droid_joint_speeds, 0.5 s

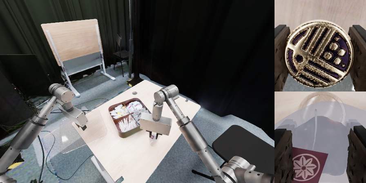R joints 135 -115 -92 -83 5 118 50, 454 -91 66, 1 0 -100, -29 -96 0, 26. L joints 59 101 -84 -100 -19 115 -3, 516 333 80, 8 -6 -99, -52 -86 1, 33. Torso joints 57. Base. Camera 80 1 675, 80 0 -61, 0 -100 0

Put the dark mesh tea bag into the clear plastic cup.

[0.00, 0.02, -0.01, 0.03, 0.03, -0.02, 0.01, 0.82, 0.00, 0.00, 0.00, 0.00, 0.00, 0.00, 0.00, 1.00, 0.000, 0.000, 0.000, 0.000]
